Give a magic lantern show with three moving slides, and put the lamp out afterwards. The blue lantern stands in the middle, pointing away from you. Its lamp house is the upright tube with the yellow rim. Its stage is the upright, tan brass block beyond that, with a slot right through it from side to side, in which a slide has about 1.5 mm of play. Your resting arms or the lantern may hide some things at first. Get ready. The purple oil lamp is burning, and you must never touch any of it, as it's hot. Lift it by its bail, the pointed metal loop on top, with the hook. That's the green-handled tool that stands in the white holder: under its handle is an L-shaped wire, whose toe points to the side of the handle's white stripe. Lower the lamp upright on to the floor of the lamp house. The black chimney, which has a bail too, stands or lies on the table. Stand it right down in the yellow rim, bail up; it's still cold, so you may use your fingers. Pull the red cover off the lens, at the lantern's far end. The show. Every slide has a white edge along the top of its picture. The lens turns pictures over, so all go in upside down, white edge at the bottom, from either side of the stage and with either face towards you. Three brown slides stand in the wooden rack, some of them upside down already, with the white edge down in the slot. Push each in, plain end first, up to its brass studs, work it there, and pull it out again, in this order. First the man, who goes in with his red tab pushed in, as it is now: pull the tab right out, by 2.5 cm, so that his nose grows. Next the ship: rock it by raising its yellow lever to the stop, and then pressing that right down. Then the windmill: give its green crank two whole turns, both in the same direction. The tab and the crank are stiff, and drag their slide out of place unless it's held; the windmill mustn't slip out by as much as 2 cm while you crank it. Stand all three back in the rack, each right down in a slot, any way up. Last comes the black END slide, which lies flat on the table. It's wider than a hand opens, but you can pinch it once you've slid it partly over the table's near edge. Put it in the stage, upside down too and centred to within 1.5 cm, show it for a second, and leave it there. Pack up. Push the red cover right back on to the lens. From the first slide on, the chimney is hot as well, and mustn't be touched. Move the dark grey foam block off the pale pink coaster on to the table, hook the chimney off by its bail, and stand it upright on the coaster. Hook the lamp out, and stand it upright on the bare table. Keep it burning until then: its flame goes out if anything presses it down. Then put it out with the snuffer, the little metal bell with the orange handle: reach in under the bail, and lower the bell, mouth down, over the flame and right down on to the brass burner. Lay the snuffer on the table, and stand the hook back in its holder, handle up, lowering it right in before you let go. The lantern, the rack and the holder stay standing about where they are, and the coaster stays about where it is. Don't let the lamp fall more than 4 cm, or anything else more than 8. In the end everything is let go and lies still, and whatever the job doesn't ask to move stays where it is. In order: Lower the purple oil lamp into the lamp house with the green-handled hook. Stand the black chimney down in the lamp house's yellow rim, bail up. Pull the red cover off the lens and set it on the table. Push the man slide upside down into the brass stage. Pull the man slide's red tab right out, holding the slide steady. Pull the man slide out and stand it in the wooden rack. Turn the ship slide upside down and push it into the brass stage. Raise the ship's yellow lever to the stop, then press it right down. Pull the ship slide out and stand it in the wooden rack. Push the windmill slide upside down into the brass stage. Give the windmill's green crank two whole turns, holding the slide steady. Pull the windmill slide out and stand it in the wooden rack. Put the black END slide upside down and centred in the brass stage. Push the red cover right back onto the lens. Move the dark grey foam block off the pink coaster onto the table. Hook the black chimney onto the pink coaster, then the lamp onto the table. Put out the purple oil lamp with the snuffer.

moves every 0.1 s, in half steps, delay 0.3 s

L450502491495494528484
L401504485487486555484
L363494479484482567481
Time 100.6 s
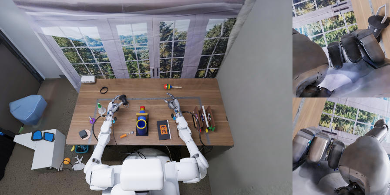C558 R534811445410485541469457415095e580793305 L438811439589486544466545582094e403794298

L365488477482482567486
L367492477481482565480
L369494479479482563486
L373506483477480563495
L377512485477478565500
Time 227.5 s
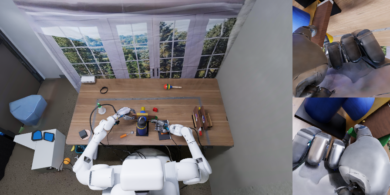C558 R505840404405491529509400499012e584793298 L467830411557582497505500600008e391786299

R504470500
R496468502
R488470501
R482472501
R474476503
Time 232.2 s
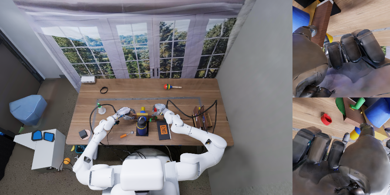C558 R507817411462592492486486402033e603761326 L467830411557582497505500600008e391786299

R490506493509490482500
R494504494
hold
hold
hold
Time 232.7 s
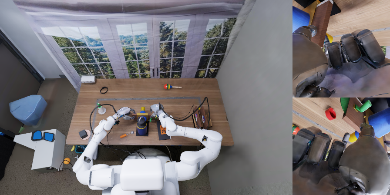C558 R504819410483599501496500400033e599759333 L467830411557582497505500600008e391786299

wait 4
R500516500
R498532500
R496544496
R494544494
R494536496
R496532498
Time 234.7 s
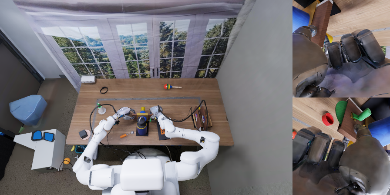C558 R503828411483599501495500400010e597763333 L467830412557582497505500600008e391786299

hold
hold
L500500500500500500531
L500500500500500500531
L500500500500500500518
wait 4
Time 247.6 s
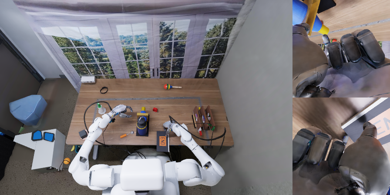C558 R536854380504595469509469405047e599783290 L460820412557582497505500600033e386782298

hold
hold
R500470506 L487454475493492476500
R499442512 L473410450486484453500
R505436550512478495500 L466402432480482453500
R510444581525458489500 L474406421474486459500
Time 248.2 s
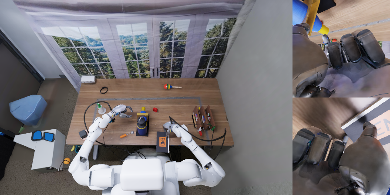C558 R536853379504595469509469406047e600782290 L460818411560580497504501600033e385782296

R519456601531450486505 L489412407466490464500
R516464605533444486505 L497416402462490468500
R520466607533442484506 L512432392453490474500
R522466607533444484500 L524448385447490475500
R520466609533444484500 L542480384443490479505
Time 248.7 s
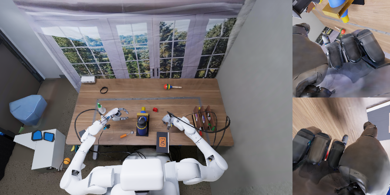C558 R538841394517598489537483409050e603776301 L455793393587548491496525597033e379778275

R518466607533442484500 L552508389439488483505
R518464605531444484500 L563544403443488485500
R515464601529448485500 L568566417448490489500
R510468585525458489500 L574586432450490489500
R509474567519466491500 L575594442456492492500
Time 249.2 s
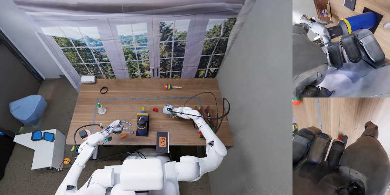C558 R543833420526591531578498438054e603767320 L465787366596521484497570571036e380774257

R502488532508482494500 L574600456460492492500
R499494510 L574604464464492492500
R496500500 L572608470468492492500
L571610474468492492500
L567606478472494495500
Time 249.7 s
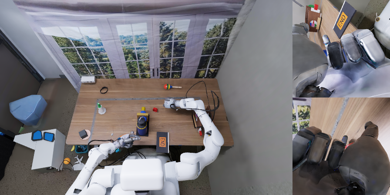C558 R545827436521582552593499463054e599760333 L481811352599509488496592538036e388782253

L563598483476494495500e541534516
L553584489480494497500
L545574490484496497500
L540568496486496497500
L538566496486496497500
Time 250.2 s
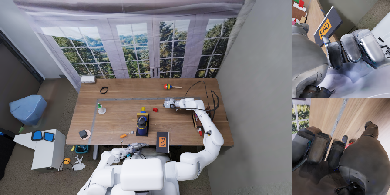C558 R545827436521583552593499463054e599760333 L495835347600503493498599517036e399791254

L538566496488496497500
L536566498488496497500
L524538497492498498500
L512510501
L504496504
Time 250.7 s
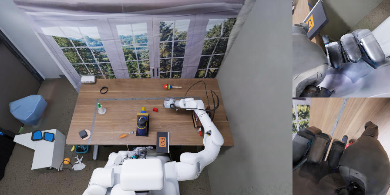C558 R545827436521583552593499463054e599760333 L504853346600501497499600504036e407797257

L504498502
L504498502
L504498502
hold
hold
hold
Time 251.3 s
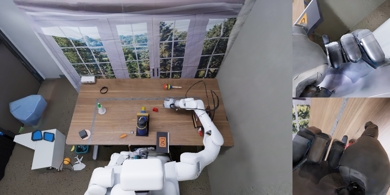C558 R545827436521583552593499463054e599760333 L507858345600500498500600500036e410798259

L518500499
L534500498
L542498496
L540500498
L534500500
L532500500
L518500499500502502462
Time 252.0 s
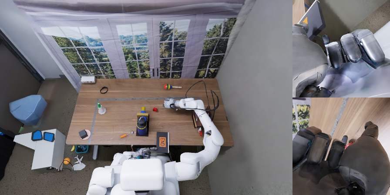C558 R545827436521583552593499463054e599760333 L513858345600500498500600501036e414799259

L508500498500502502462
L500500502500500500494
hold
hold
hold
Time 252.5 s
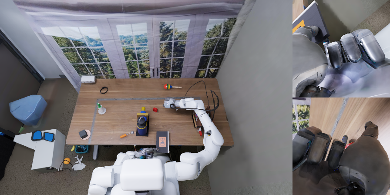C558 R545827436521583552593499463054e599760333 L518859345600501497500600501006e417801260

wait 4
L500470498
L500442494
L490418495506506502498
L478412495512512505498
L452404501526524509498
L434400503535534514498e389468562
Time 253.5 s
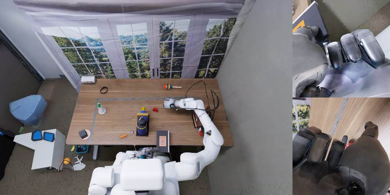C558 R545827436521583552593499463054e599760333 L518851344600500496500600501006e416800260

L419398514541538514498e364446579
L415400520543538514498
L411402525543532512498
L410402529542530510498
L406410535540526508498e397374525
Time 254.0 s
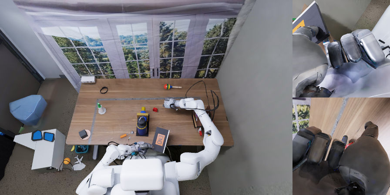C558 R545827436521583552593499463054e599760333 L505826343595510472497597525006e396792269

L406412541540524506498e416374504
L402422543540520506498
L399428547538516504498
L399434555534510502498
L399438561532506500498
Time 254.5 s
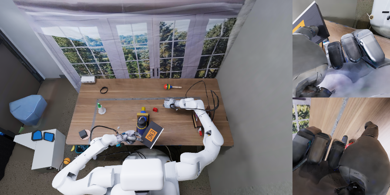C558 R545827436521583552593499463054e599760333 L484801350585527455504582558006e373768276

L396444571532502500498
L396452577534500500498
L396466583534496502498
L395474587532494504498
L397492591532490510498
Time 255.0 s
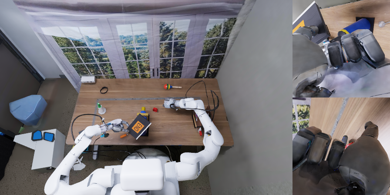C558 R545827436521583552593499463054e599760333 L463785362581540456511563577006e369759270

L401508595531488514498
L409530591529488522498
L415546592530488530498
L427566584528492538498
L436580577526494541498
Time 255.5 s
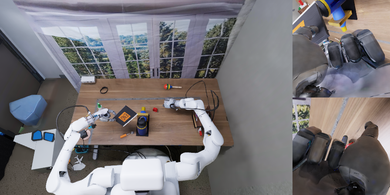C558 R545827436521583552593499463054e599760333 L435782385578558477502535594006e370761274

L446592567526496547498e504510532
L455602560525498551498e509516528
L471606553523502553498
L478610543521506557498
L507598528514506545498
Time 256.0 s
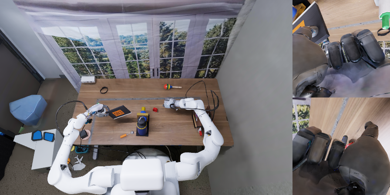C558 R545827436521583552593499463054e599760333 L417802405549587500488507599006e370761283

L533582516509506528498
L558556505505504512498
L568538500
L566520499
L556510499
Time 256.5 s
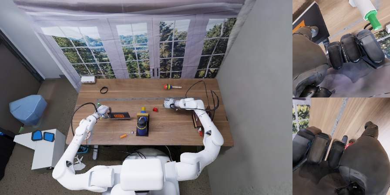C558 R545827436521583552593499463054e599760333 L414825414514598512492489599006e372765288

L532502500
L512498501
hold
hold
L504502502500500498498
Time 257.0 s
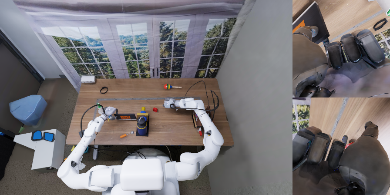C558 R545827436521583552593499463054e599760333 L428830413513598512493488599006e375771289

L510504503500502498498
L510504501
L510502501
L512502503
L512500501
L512500501
L512500501
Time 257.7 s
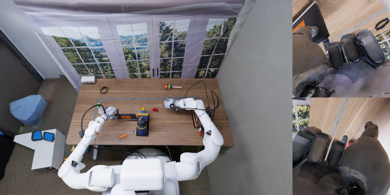C558 R545827436521583552593499463054e599760333 L430831413514598512493489599006e376772290

L510500501
L506500500
hold
hold
hold
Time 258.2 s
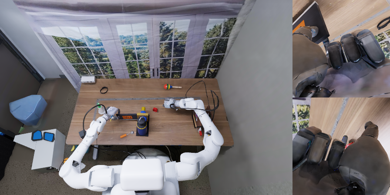C558 R545827436521583552593499463054e599760333 L432831413514598512494489599006e377773290

L502504500
L504508500500502502498
L512500499500502504498
L520492499500500506498
L532486498501500510498
L540484498501502510498
L552484495500502508498
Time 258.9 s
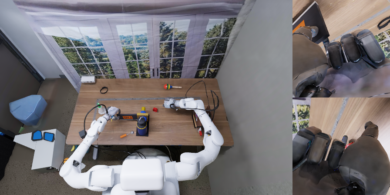C558 R545827436521583552593499463054e599760333 L433831413512599512494488599006e377774291

L558484497500502506498
L570490496
L576496496
L580498496
L580498496
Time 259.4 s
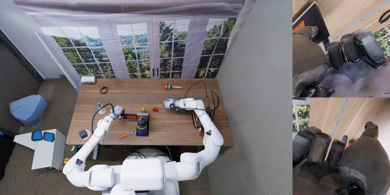C558 R545827436521583552593499463054e599760333 L442828413504599512495488599005e380776294

L568498496
L556498495
L544498496
L540498498
L524500499
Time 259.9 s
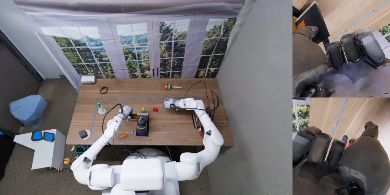C558 R545827436521583552593499463054e599760333 L460828412504599512496488599005e388784299

L510500499
hold
hold
L500500500500498500528
L500500500500498500528
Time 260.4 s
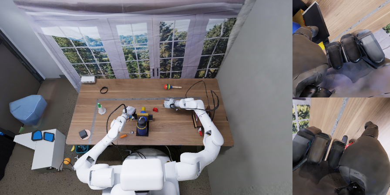C558 R545827436521583552593499463054e599760333 L467828412504599512496488599005e392786301

L502500500500500500516
hold
hold
hold
hold
R458522494503498510500 L480484501
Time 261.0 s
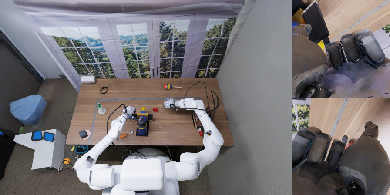C558 R545827436521583552593499463054e598761333 L467828412504599513495488599027e391786301

R415544487509498520500 L462468502
R393564474507498524506 L432454498504500496500
R397568471507498522506 L418454490505500490500
R405560475507500520500 L393462474507496478505
R407558475505500520500 L382468464508496468505
R447536483501498512500 L368478455506494468506
R487520489 L366480455506494468500
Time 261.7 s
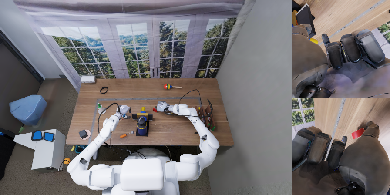C558 R524837435507580559592518464059e594770329 L455819410512598514495486599029e383779294

R508504500 L366482453506494466505
L366482453506494466500
L366482455506494466500
L370480457506494464500
L384480464506494468500
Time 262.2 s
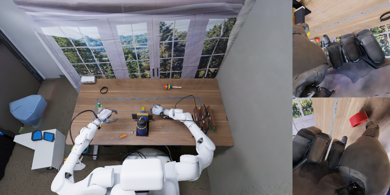C558 R514843432500580560590525465059e590776327 L430811401540589520490482598036e373768272

L398484469505494472500
L441492483503496484500
L476500497
hold
hold
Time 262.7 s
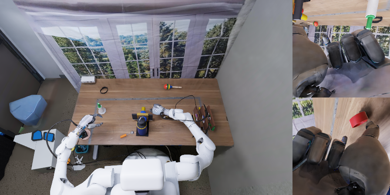C558 R514843432501580560590525465059e591776327 L403805390564572526482481597037e374769266

hold
R501516514500502500500
R501532526502504498500
R500540530
R499538526
R503532526
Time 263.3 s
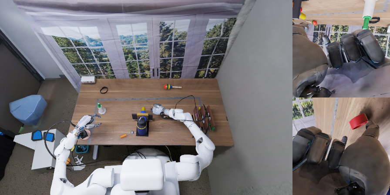C558 R515845434501579561590526465059e589776328 L400805390565571527480482596037e374769266

R501528524
R499516514498502498460
R500506504498502498460
R498498502500500500462
R496498500500500500462
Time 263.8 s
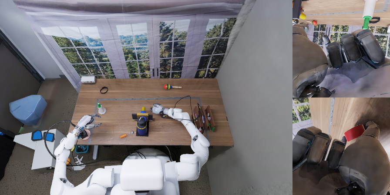C558 R515852440502579561590525464059e583778332 L400805390565571527480482596037e374769266

R498500500500500500462
hold
hold
hold
hold
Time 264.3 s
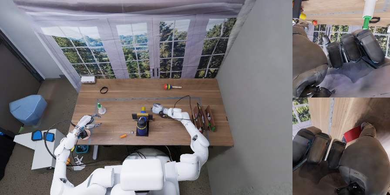C558 R515853440503579561590524463042e582777333 L400805390565571527480482596037e374769266

hold
R498472502
R496444502
R473436527500492496490
R450444545499484490490
R431446548499478486490
R430448542497474484490
R426454528497472480490
R423452520497472478490
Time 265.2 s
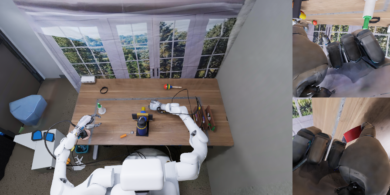C558 R508843444503581559593519470042e578772340 L400805390565571527480482596037e374769266

R432470496497476480490
R447486479497484484490
R478508467497492490490
R494514466
R501512478
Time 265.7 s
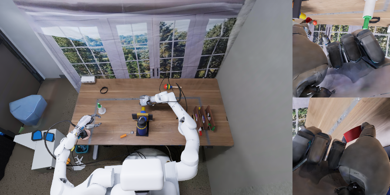C558 R489833448501582557599505491042e561758357 L400805390565571527480482596037e374769266

R501508490
hold
hold
hold
R500498492
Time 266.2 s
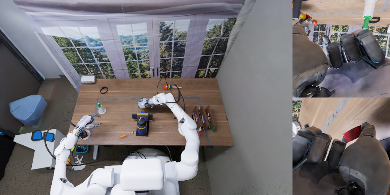C558 R487835442504583556600500494042e562759356 L400805390565571527480482596037e374769266

R501500486
R501502490
R501504490
R501502488
R501502484
R501502484
R499502490
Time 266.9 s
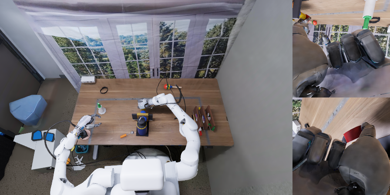C558 R486835440503583556600500494042e563760355 L400805390565571527480482596037e374769266

R496502494
R496500494
R496500496
R498500496
hold
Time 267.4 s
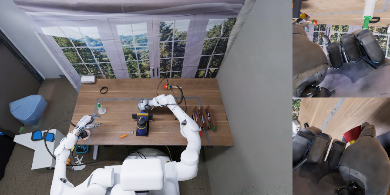C558 R487835438504582556600499494042e565762354 L400805390565571527480482596037e374769266

hold
R498500494
R497500490
R497500488
R497500486
R497500486
R497500486
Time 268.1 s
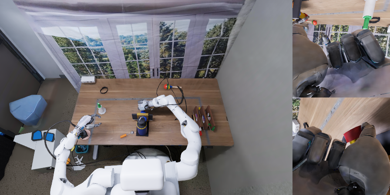C558 R487835437504583556600500494042e566763353 L400805390565571527480482596037e374769266

R499500490
R498500494
R496500494
R496500494
R496500494
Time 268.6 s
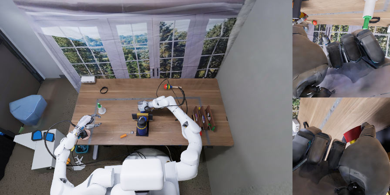C558 R487835435504582557600499494042e568764352 L400805390565571527480482596037e374769266

R496500494
R496500494
R496500494
R496500494500498500518
R496500494500498500518
R496500494500500500515
R502504498
R504504500
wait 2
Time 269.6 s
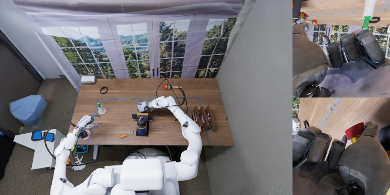C558 R486835434503582557600500494053e568764351 L400805390565571527480482596037e374769266

R502472500 L458526490491492514513
R502444498 L415552478483484525513
R519424491497508512500 L391564470478480529520
R539420484495516520500 L392566468478480529516
R584444470486532531500 L392564468476478529520
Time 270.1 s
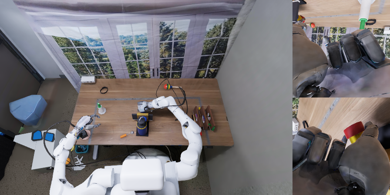C558 R486833433504583556600499494053e570765350 L395808389560575527478484596046e374767264

R602456455480542543500 L394564468476478529515
R625472454476546547500 L396562468478480529508
R625476452476544547500 L396562468478482529500
R629482455474544545500 L405556473481482527500
R629486453472542545500e576484382 L415550478483484523500
